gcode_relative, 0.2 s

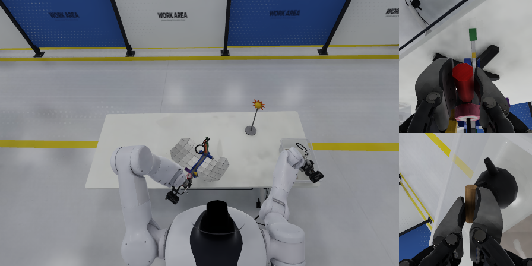R 454 -601 106, 4 -75 -66, -35 61 -71, 12. L 352 140 143, 20 -16 -97, 58 81 -1, 20. Camera -94 26 1335, 55 3 -84, 2 -100 -3

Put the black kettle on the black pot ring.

T1 G91 G1 X6.1 Y6.9 Z20.6 A-2.4 B-1.0 C5.7 S0.0
T2 G91 G1 X0.0 Y2.4 Z4.4 A0.3 B-0.3 C0.2 S33.6
